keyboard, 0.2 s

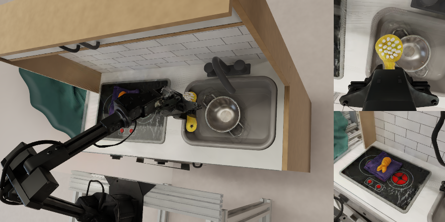R -316 637 154, 1 100 1, 100 -1 10, 22. Camera 696, -50 84 22, 86 51 0

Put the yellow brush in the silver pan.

> d28 f7 w1 i1 e4 x22
